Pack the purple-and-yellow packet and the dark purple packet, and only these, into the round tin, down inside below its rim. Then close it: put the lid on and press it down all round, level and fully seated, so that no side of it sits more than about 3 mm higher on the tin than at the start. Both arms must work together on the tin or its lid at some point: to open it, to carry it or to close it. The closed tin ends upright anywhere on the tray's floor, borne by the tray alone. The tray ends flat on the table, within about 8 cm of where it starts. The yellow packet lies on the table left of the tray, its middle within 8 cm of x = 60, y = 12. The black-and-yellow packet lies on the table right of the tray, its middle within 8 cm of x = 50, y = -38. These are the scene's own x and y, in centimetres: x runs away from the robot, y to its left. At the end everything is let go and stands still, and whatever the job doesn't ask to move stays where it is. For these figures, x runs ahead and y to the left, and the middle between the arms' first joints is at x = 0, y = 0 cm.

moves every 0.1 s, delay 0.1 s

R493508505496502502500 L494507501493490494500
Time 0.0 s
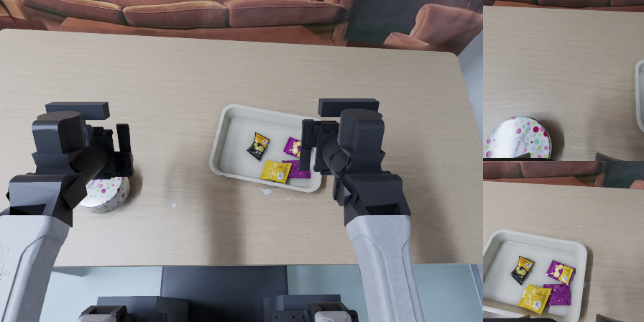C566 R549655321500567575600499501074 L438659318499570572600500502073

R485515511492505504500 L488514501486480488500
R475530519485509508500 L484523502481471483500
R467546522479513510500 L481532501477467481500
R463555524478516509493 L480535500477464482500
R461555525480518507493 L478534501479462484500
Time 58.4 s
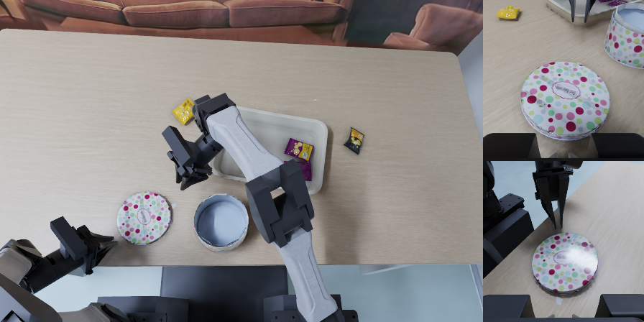C566 R470691315430554453447505585022 L427709284562549561570499429012

R569477526506520485505
R571489525505519485509
R572493525504518485505
R571488529507518486510
R570482532510518486506
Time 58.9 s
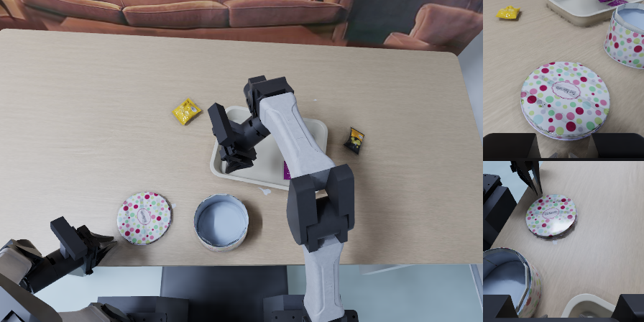C566 R499687326431568473473510596037 L427709284562549561570499429012

R570487531509518486509
R570494530507517485505
R571503528504520484511
R571509527503522483507
R569512527503524483511
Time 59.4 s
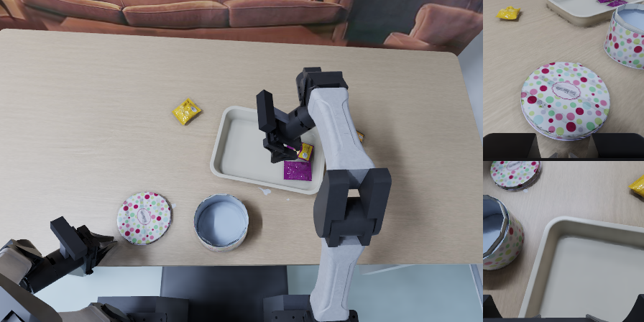C566 R529688336441580492499509600053 L427709284562549561570499429012

R567515526502525483506
R555514521501522485508
R545513517499519488500
R526508510499512492500
R512503509500507495500
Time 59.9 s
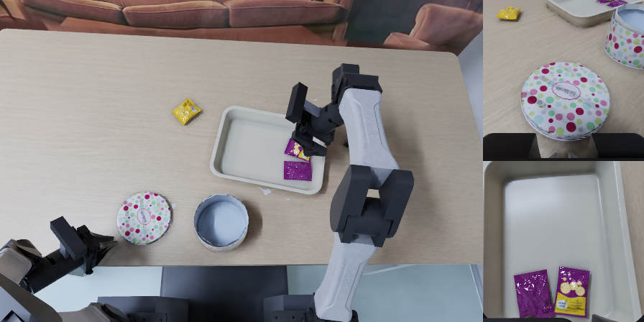C566 R552693344457590508527504596065 L427709284562549561570499429012

R504497509502504497500
R501496509503503498500
R500496510503502499500
R500496509503501499500
R500496507
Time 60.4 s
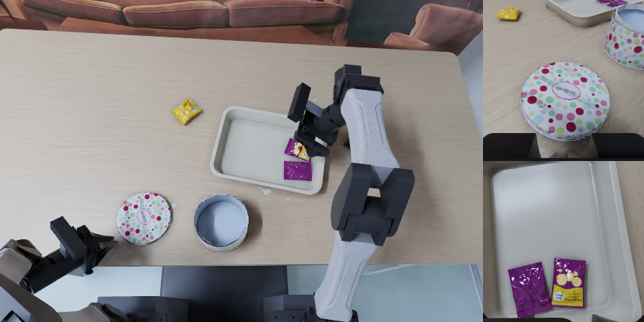C566 R554694345460591509531504595065 L427709284562549561570499429012

R500497506
R499499504
R499500502
hold
hold
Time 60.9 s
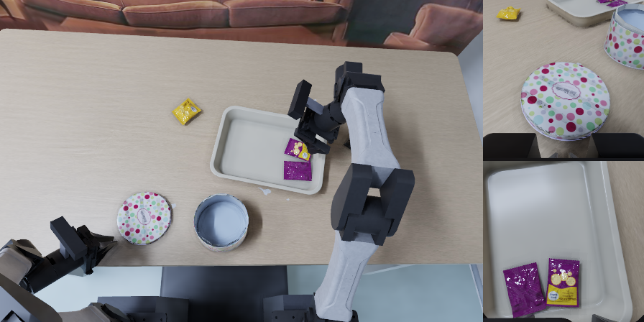C566 R555693346460591512532502595065 L427709284562549561570499429012

hold
R491512501498501499500
R483524502496502497500
R475530502494503495500
R471531497492503495500
R478525495492503495500
R487522493494504496500
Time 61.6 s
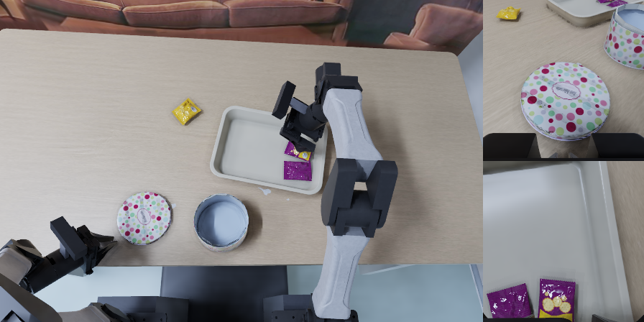C566 R547700350465593511533501594065 L427709284562549561570499429012

R494521494496503497500
R496519493496503498500
R496517490495501498500
R496517491496500499500
R497516492497500499500
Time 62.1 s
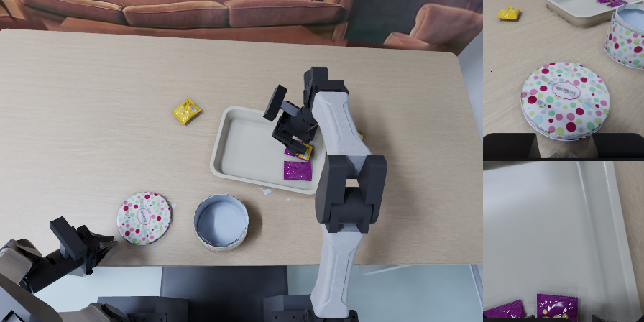C566 R545706351468594511536501593065 L427709284562549561570499429012

R498516492
R498516491496500500500
R497517490496499500500
R497516490496499500500
R497513489496499500500
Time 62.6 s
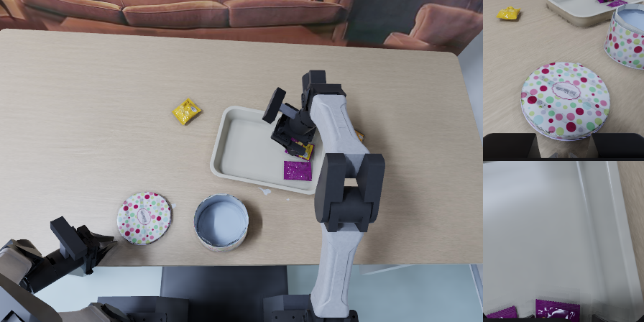C566 R545709352469594512537500593065 L427709284562549561570499429012

R497510490496499500500
R497508490497499500500
R497508490497499500500
R497509490497499500500
R497508490496499500500
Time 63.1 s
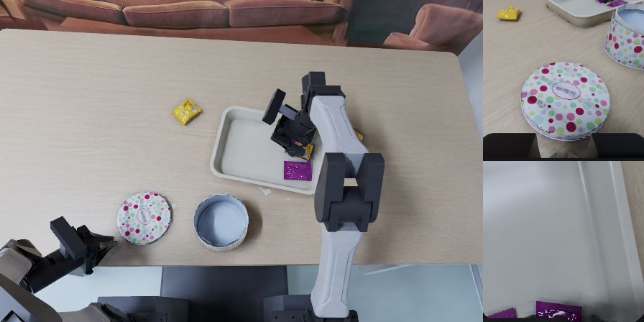C566 R545710352469594512537500593065 L427709284562549561570499429012

R497508490496499500463
R497508491496499500463
R497508490496499500477
R497508491496499500485
R497508491496499500485
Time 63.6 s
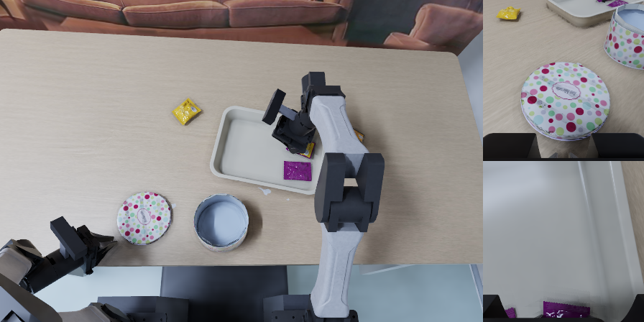C566 R545710352469594512537500593044 L427709284562549561570499429012

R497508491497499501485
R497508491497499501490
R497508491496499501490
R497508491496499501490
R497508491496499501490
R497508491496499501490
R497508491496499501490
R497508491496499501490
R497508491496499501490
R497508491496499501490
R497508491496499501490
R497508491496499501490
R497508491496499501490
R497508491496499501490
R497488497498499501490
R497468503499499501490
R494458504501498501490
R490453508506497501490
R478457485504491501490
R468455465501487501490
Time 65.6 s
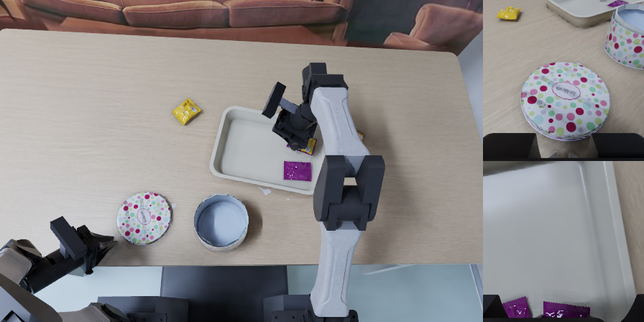C566 R544703350469595507536505593044 L427709284562549561570499429012

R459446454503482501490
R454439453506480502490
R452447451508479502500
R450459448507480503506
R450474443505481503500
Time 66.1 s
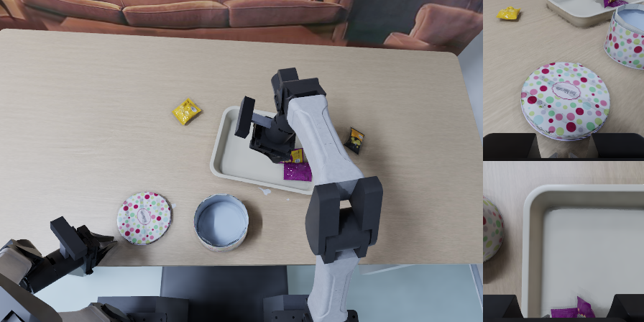C566 R526688331469595498514506599030 L427709284562549561570499429012

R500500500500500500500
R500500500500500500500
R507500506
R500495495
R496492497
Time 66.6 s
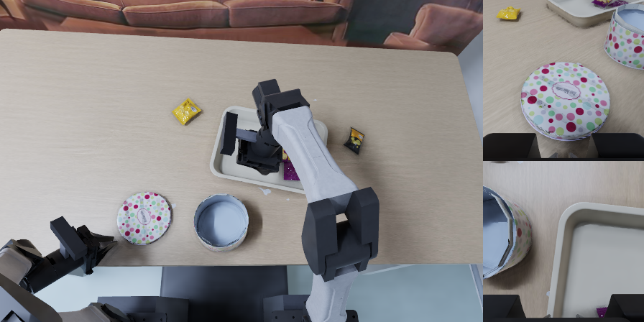C566 R521688324470595495506507600028 L427709284562549561570499429012

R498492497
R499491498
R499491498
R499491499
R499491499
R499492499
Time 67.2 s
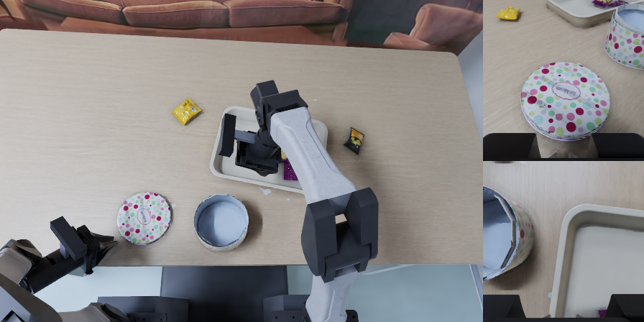C566 R520688324470595495505507600028 L427709284562549561570499429012

R499495500
R499498500
hold
hold
R508503509500500501509
R517505518501500501509
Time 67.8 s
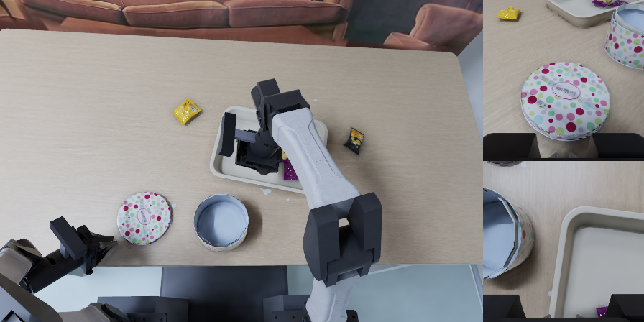C566 R520686324469595496505505600031 L427709284562549561570499429012

R525508526501500502518
R533511534502500502512
R534515533500499501506
R531515530500498501511
R527514528500498501514
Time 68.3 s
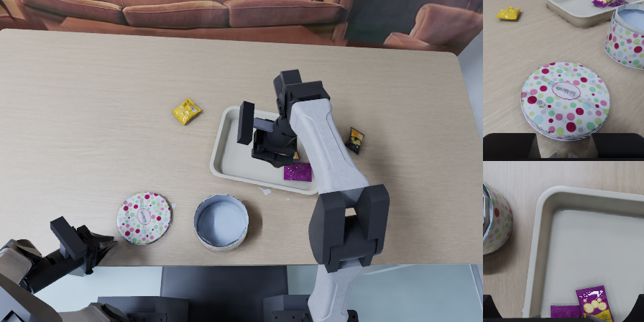C566 R530687333468595500507502600054 L427709284562549561570499429012

R524512525501498502506
R520512521
R516511516
R513511514499498501508
R512511513499499501508
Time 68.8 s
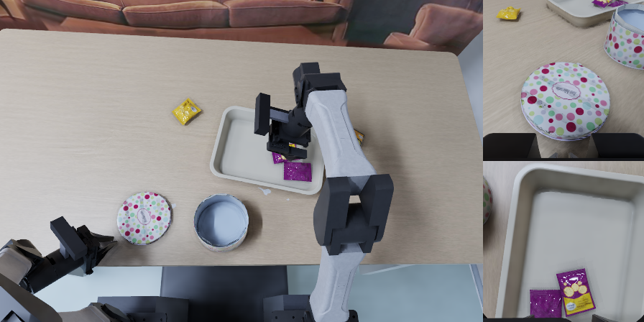C566 R538689340467594502505500600067 L427709284562549561570499429012

R512511512499499501505
R512511511
R512511510
R511511510499500502500
R511511510
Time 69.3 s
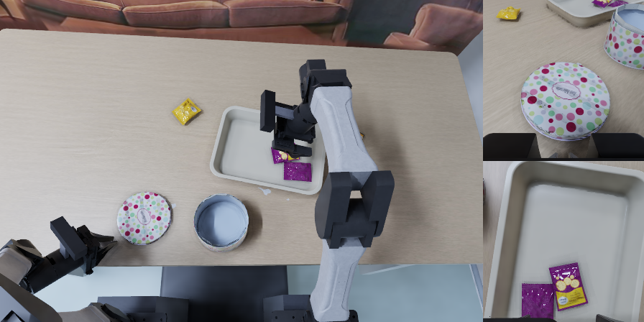C566 R541690343467594503504499600074 L427709284562549561570499429012

R509511508
R506510506
R504510505
R504510504
R504510504
R505510504
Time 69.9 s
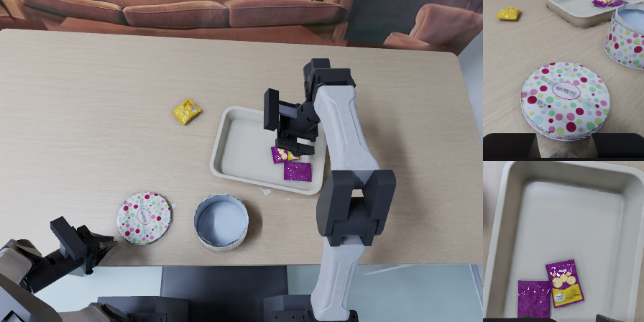C566 R542690344466594503504498600074 L427709284562549561570499429012

R504509503
R503505502
R501501502
hold
hold
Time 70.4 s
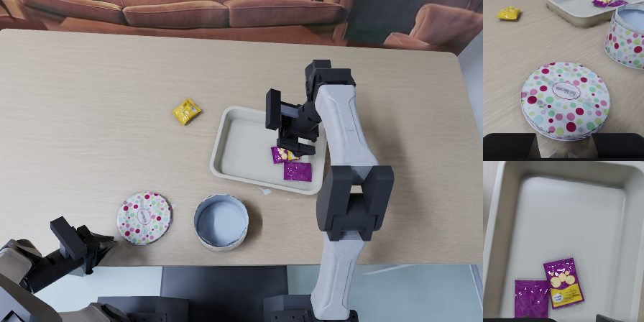C566 R543692345465594502504500600074 L427709284562549561570499429012

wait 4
R502503500
R504507501499501499500
R505509501498502498500
R504508499498501498500
R503504500
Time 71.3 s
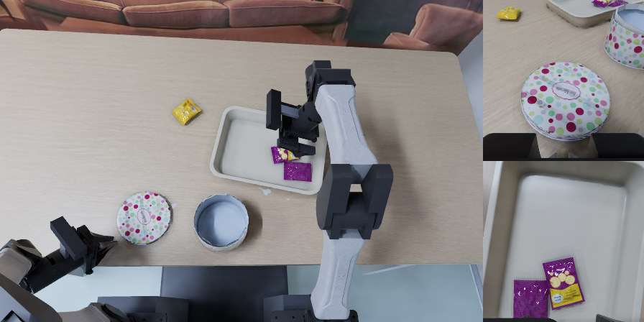C566 R544694345465594500505501600074 L427709284562549561570499429012

R503500500
R503500500
R503500500
R503500500
R503500500
R503500500
R502500500
hold
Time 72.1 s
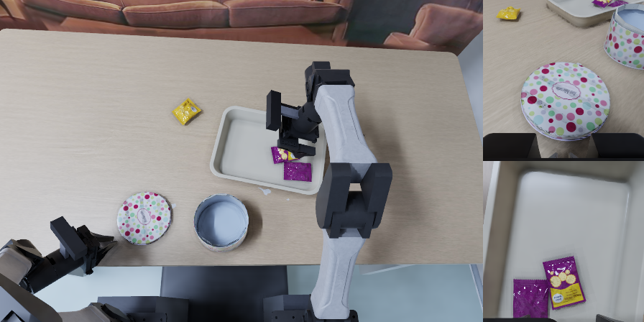C566 R544695345466594500505502600074 L427709284562549561570499429012

hold
hold
hold
R506506504500497501482
R513513507500493501482
R518519510500490501478
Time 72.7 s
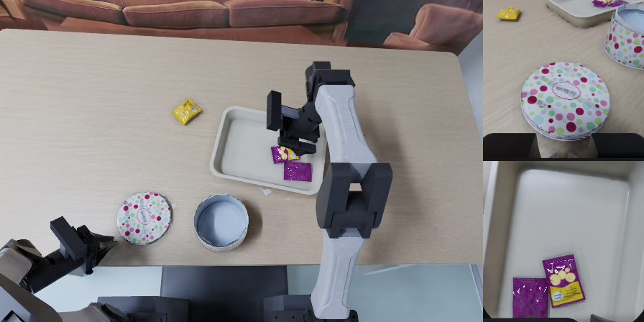C566 R545695345467594500504502600056 L427709284562549561570499429012

R518522510499487501489
R513524506499486501482
R509525504500487501500
R504526501500490501494
R502529497498493501500
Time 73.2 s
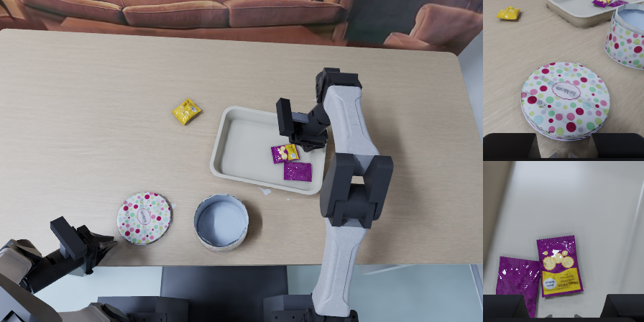C566 R552704348466594495493503600028 L427709284562549561570499429012

R495521494498495500500
R490512495499496500500
R486505495
R484501496
R480498495
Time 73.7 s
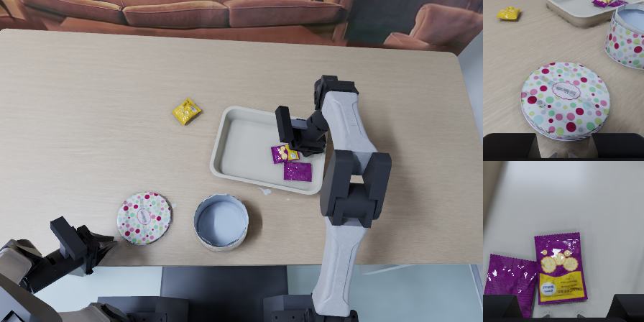C566 R552710347467594494490503600031 L427709284562549561570499429012

R476498494
R472498493
R471498492499498503500
R475497492499499503500
R480497492499499504500
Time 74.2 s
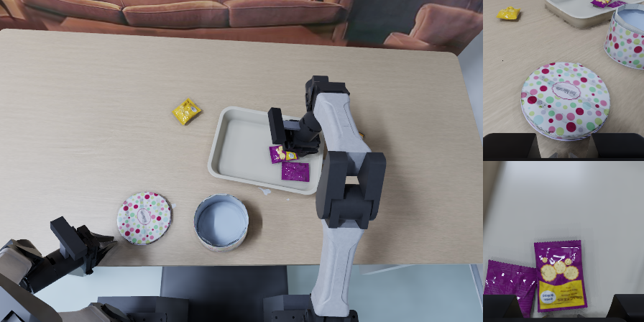C566 R549710347470595495490502599031 L427709284562549561570499429012

R485485497500499504500
R489473501502499504500
R486466503503499504508
R485463506505498504508
R482467502504498504520
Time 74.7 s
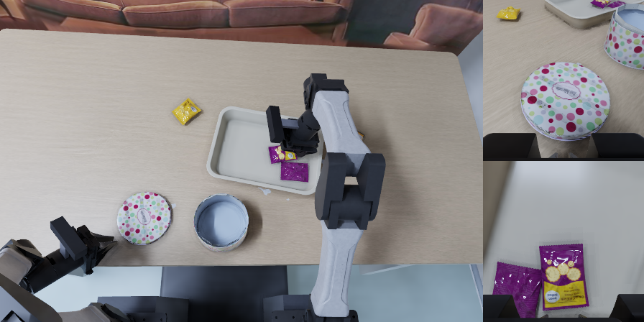C566 R547706346469595494490503599037 L427709284562549561570499429012

R480471500503499503514
R478471499503499503522
R478470498503499503513
R483472500504499503507
R487474503505500503500
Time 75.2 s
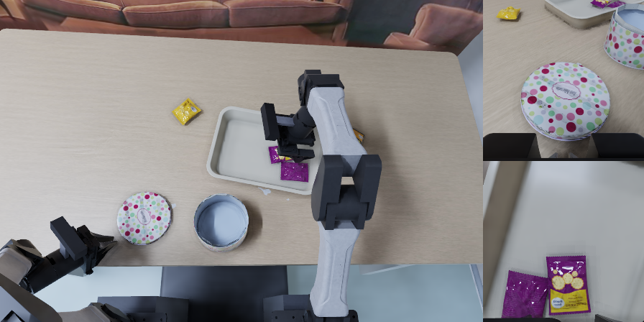C566 R544703345469595491489506599070 L427709284562549561570499429012

R489477504505500503500
R490478503505500503500
R490478503505499503500
R490478503505499503500
R491481503504499503500
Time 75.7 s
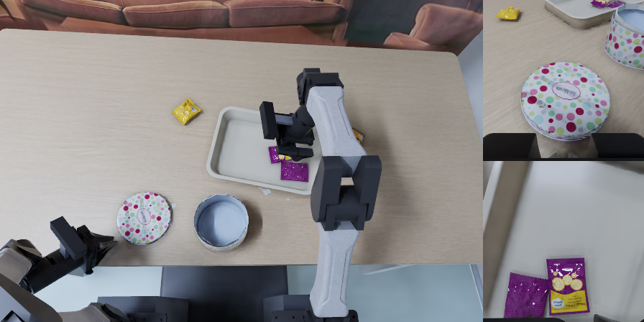C566 R543701345469595492490505599069 L427709284562549561570499429012

R493488502503499502500
R496496500
R499502499
R500503499
R501503499
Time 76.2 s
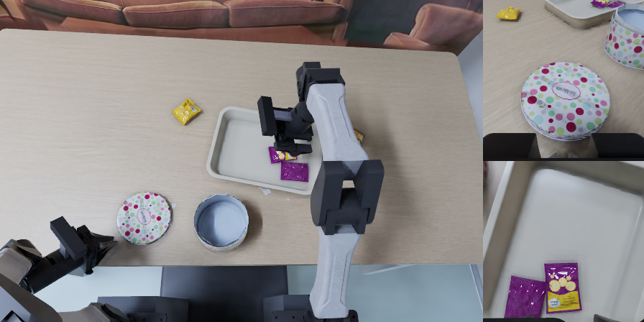C566 R540696346467594496489501599069 L427709284562549561570499429012

R501503499
R501503499
R501503499
R501503499
R501503499
R501503499
R501503499
R488509496499502500500
R476515493499503500500
R471521490498504500500
R474518491499504500500
R484509494500504500500
R495507497500504500500
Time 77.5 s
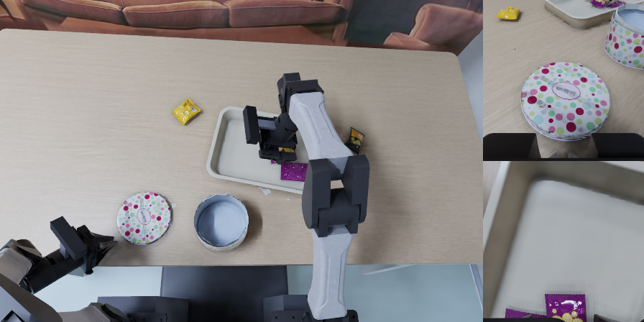C566 R532705343467594493490504599069 L427709284562549561570499429012

R499507499501503500500
R500508500
R500508498
R500507499
R500506499
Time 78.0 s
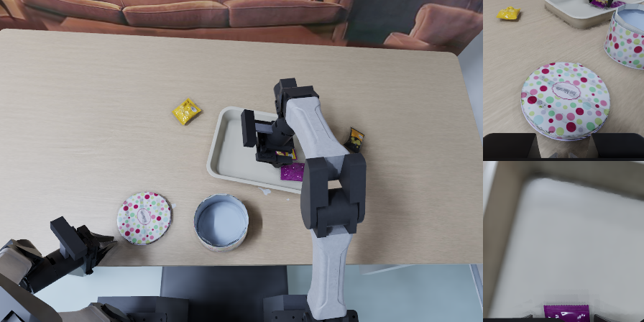C566 R531709343467594494493504600069 L427709284562549561570499429012

R501507499
R500508499
R500511499
R501511499
R501510497
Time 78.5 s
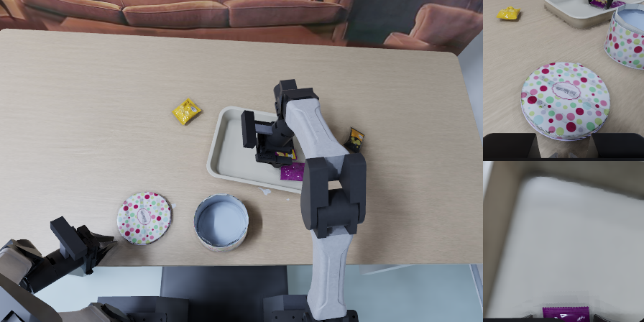C566 R531710343467594496493502600069 L427709284562549561570499429012

R501510497
R501510497
R501510497
R501510497
R501510497498500500460
R501509497497500500460
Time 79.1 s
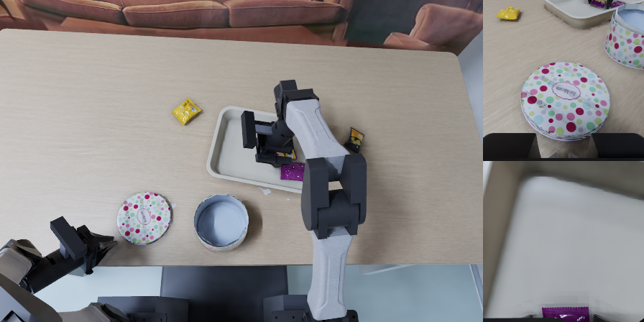C566 R531710344466594497493500600062 L427709284562549561570499429012

R501509494496500500474
R501509495497500500483
R501509495497500500483
R501509494496500500483
R501509494496500500490
R501509495496500500490
R501509495496500500490
R501509495497500500490
R501509496497500500490
R501509494496500500490
R501509495496500500490
R501509495496500500490
R501509495497500500490
R501509496497500500490
R501509494496500500490
R501509495496500500490
R501509495496500500490
R499500496497500500490
R498491497
R491494502499500500490
R483497511
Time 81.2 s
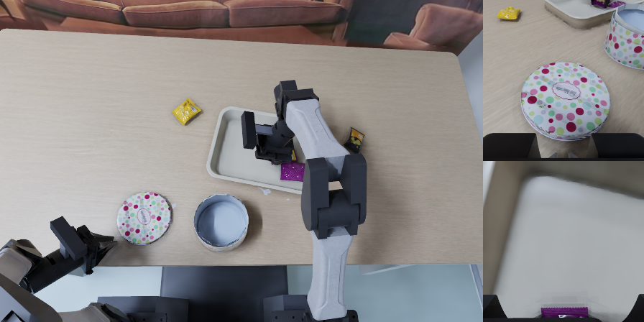C566 R531709342467594494493503600046 L427709284562549561570499429012

R478498514503500501490
R476498512503500501490
R482498509
R489498508
R493498508502501501521
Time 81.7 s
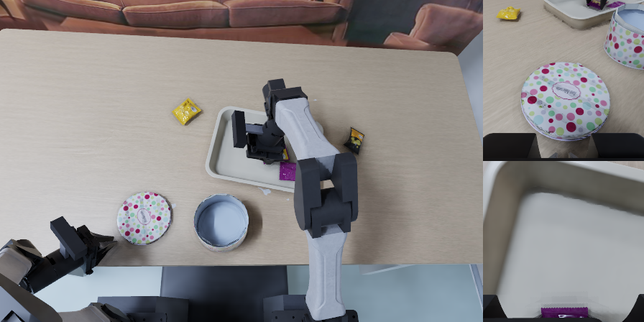C566 R525710343467594494493504600046 L427709284562549561570499429012

R495498509502501501521
R495498509502500501517
R495498509
R496498507
R497498504
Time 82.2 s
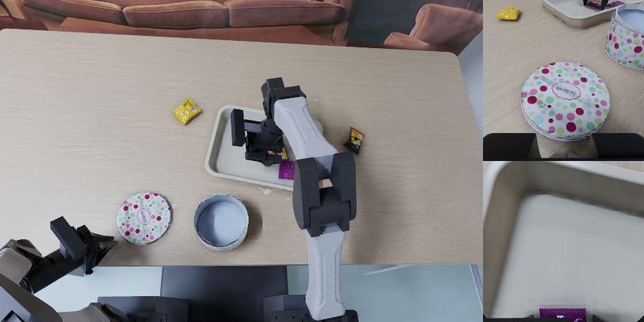C566 R524709344467594495493503600066 L427709284562549561570499429012

R498498503
R499498501
hold
R506499499
R512499498499501500500
R512500497
R513500496
R517500495
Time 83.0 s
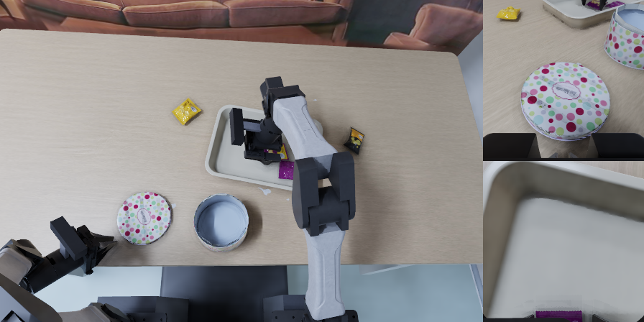C566 R524709345466594496493502600066 L427709284562549561570499429012

R516500494
R513499494
R509499494
R507501494
R507504493
